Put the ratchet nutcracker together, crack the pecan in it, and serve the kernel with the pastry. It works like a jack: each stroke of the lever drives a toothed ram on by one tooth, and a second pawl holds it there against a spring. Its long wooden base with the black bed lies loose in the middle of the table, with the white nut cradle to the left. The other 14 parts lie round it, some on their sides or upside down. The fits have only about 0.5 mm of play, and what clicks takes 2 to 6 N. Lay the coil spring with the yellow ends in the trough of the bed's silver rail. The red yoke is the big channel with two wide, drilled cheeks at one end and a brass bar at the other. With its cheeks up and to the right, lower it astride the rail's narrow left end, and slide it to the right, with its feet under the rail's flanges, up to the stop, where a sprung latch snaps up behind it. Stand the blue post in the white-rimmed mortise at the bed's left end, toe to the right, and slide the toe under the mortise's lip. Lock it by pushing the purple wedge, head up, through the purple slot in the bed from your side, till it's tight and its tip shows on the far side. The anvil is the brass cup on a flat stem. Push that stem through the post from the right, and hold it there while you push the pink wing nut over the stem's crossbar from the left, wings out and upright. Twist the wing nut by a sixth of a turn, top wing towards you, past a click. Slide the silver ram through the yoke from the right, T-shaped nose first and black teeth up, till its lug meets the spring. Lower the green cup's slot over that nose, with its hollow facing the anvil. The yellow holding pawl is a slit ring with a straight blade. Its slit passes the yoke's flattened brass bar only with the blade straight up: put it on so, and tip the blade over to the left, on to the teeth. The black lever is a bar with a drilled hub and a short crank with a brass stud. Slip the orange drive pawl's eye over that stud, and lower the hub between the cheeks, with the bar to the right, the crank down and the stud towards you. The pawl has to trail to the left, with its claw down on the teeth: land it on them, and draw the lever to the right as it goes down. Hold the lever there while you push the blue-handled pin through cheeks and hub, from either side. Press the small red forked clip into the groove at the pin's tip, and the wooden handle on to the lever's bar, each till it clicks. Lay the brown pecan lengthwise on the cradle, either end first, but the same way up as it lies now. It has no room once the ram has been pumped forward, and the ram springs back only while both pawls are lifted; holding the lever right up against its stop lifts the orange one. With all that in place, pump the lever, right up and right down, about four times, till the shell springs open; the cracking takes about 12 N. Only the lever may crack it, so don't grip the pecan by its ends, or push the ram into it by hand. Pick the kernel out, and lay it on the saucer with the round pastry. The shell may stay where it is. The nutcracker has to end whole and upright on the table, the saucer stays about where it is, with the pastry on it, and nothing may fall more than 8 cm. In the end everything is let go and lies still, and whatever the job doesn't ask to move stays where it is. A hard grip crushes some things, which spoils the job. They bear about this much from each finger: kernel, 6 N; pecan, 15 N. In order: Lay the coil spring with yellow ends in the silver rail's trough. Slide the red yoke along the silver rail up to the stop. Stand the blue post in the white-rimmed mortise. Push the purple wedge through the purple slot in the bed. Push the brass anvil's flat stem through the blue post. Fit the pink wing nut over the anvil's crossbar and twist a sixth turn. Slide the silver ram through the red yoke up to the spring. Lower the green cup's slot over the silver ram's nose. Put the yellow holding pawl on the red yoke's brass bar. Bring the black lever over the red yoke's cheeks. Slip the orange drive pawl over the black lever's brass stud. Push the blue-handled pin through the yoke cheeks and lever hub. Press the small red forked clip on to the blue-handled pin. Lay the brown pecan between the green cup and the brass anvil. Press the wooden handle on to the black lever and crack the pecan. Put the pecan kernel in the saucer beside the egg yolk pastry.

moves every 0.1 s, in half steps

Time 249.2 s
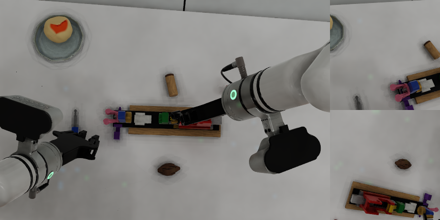C578 R510685286454589500415457470008e588582265 L463710281525591534594486468020e393627225

L454522502482468509500
L454522500480468509500
L454520502482470509500e510504532
L454520502484470509500
L458518502487472511500
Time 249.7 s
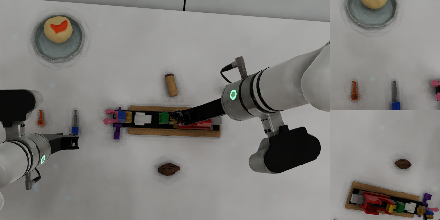C578 R510685286454589500415457470008e588582265 L450716282509597524600491498020e396629230

L466516502488474509500
L476512503490480507500
L486506501494490504500
L490504503498492504500
L488506501496488504500
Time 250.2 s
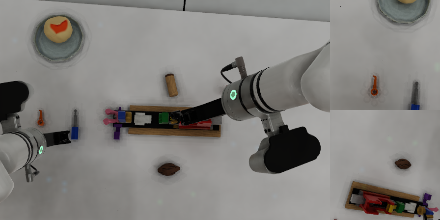C578 R510685286454589500415457470008e588582265 L445718282501598519599496512020e398631233

L486506501496488504500
L488504501496490502500
L486506501496492504500
L486506503496490504500
L492504502498492502500
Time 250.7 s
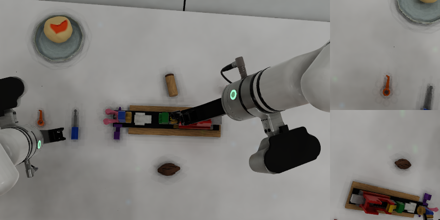C578 R510685286454589500415456470008e588582265 L441720282497599516598500521020e400632235

hold
hold
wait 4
L483508523
L470514542
L468512546
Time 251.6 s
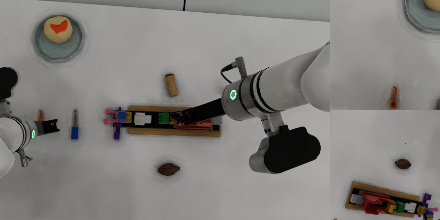C578 R510685286454589500415456470008e588582265 L437722287496599516598501522020e400631236

L478510535
L487506523
L493510516
L497516512
L499516510
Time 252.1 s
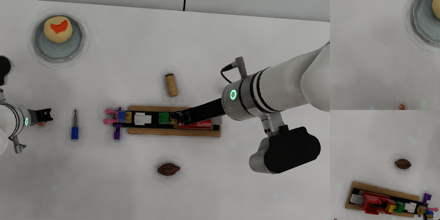C578 R510685286454589500415456470008e588582265 L434725292496599516597501523020e400630238

L500514508
L500512508
L502512504
L504514502
L502512502
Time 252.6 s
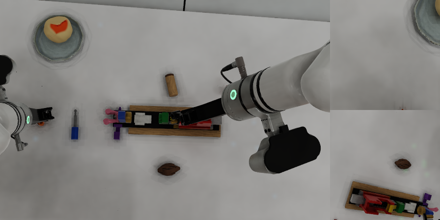C578 R510685286454589500415456470008e588582265 L433728294496599516597500522020e401631238

L502506502
hold
L502500500500502500494
L502500500500502500494
L502500500500500500490
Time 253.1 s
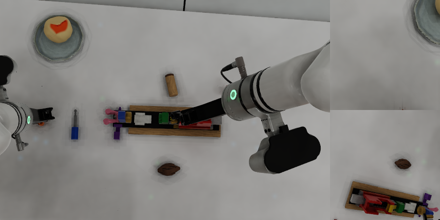C578 R510685286454589500415456470008e588582265 L433729294496599516598500522014e402632238

L502500502500500500491
L502500500500500500493
L500500500500500500493
L500500498500500500495
L500500500500500500495
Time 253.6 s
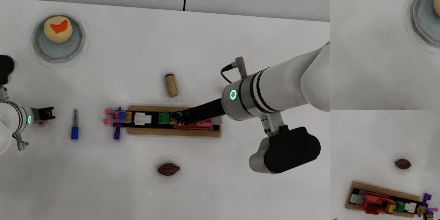C578 R510685286454589500415456470008e588582265 L434728294496599516598500522011e402632239

L498502500500500500504
L498504500
hold
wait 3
L504478498500498498500
L506456498500496498500
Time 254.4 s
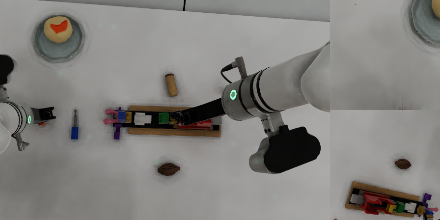C578 R510685286454589500415456470008e588582265 L435726294497599516597499523011e401631238

L518456497501484490500
L530466494501472482500
L538478490499468480500
L540482490499468480500
L545482488499470478500
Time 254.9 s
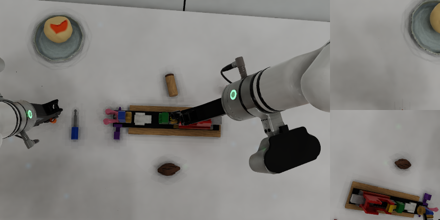C578 R510685286454589500415456470008e588582265 L443718293509598518587484546011e400632236

L543482488499470478500
L541482488497470478500
L544484490495470478500
L544482490495470478500
L546482490495470476500
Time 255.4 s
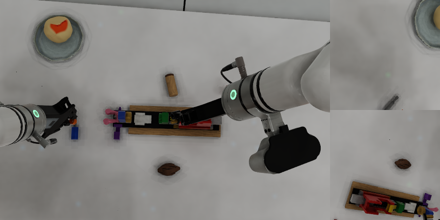C578 R510685286454589500415456470008e588582265 L454713291523595520566470569011e402636231

L543482488493470476500
L543482488491470476500
L546482490491470476500
L546482490491470476500
L546482490489472477500
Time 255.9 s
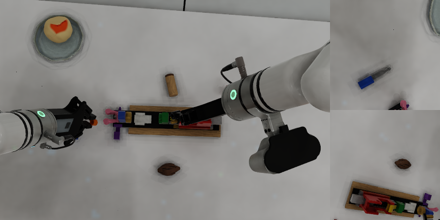C578 R510685286454589500415456470008e588582265 L465708289537590521537465586011e405641227

L544482490489472477500
L544480490487472477500
L546480490487474477500
L546480492487474477500
L546480490485474477500
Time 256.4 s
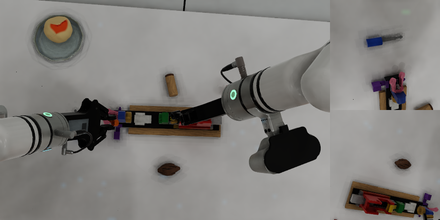C578 R510685286454589500415456470008e588582265 L476703287550584522507471595011e410645224

L546480490485474477500
L546480490485474475500
L546480490483476475500
L546480492481476475500e518512491
L546480492481476475500
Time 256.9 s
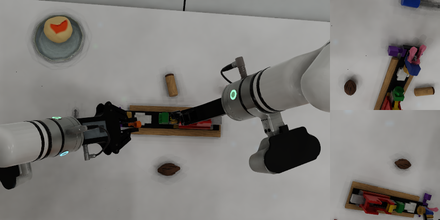C578 R510685286454589500415456470008e588582265 L488698285562575523480487597011e415649221

L542480494483476477500
L526488497489486487500
L524488497491490486500
L524488497487488487500
L528488495487488485500
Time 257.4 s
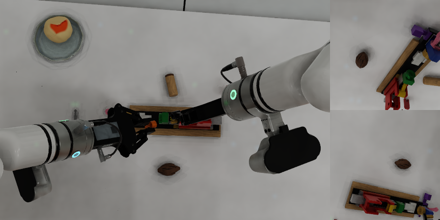C578 R510685286454589500415456470008e588582265 L495694284569569523466502594011e419651219

L518492497491492490500e496498498
L514498499496494494500e490496503
L510502503498496498500
L512502505498496498500
L514500505498498496500
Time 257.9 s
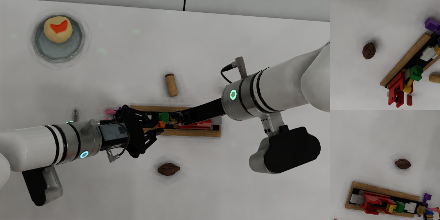C578 R510685286454589500415456470008e588582265 L498694284571567524462508592011e419651219

L516500503
L514500503498498496500
L508500502e490494507
Le486494507
L496500504
